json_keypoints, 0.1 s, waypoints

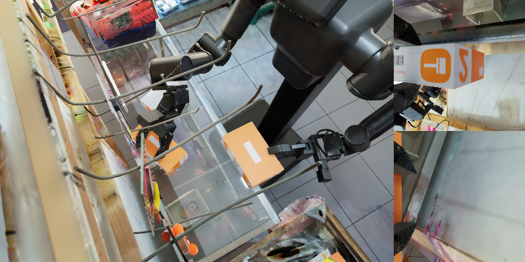R 611 -60 74, 67 15 -72, 21 -98 0, 72. L 242 189 44, 88 -48 1, -2 0 100, 54. Camera 631 282 956, -23 -32 -92, -82 58 0
{"right": {"points": [530.4, -77.4, 160.8, 601.8, -14.8, 74.1, 620.8, -105.2, 73.7]}, "left": {"points": [136.5, 247.2, 42.0, 240.8, 189.1, 80.7, 242.3, 189.4, 6.7]}}

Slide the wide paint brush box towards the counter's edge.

{"right": {"points": [562.5, -71.5, 148.7, 624.9, -12.1, 53.3, 643.1, -102.2, 53.5]}, "left": {"points": [80.4, 232.7, 33.5, 185.8, 175.6, 62.0, 185.8, 175.2, 5.7]}}
